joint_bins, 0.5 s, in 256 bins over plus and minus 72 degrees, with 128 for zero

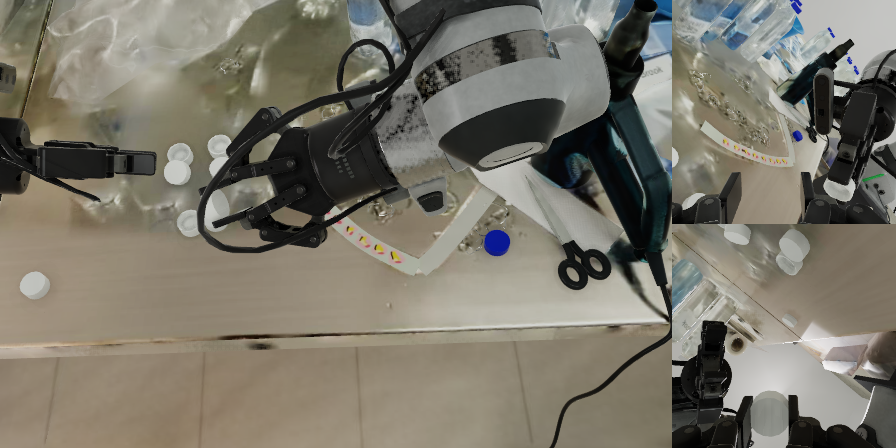R joints 34 16 13 -135 119 130 -13, 309 164 151, -7 93 -35, -77 -27 -58, 30. L joints 18 7 -2 -151 -71 104 106, 370 246 140, 6 -94 -33, -60 -29 75, 47. Camera -17 8 700, 47 7 -88, -3 -99 -10

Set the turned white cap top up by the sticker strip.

132 128 128 133 85 146 174 1 116 122 119 131 132 161 100 136
